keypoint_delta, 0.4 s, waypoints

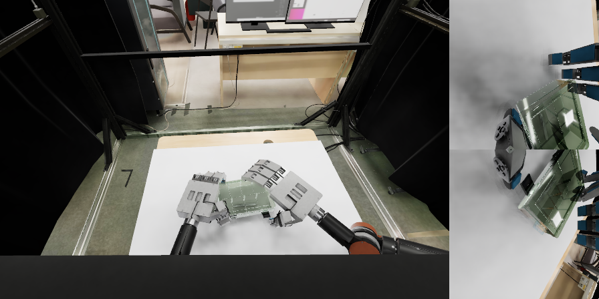R 150 654 292, -3 98 18, 18 18 -97, 140, tips -101 -34 149, -163 -199 128, -134 -217 126, -104 -235 124. L -28 671 286, 7 100 -3, -31 5 95, 102, tips -101 39 146, -145 187 137, -107 188 140, -54 161 136. Base. Head 0 50. Camera 701, -1 77 64, 100 1 0

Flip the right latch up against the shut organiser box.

R488509500499499503501500495t500500500i501501501m500501500r500501500 L500500500502500493498500507t500500500i500501500m500500500r500500500
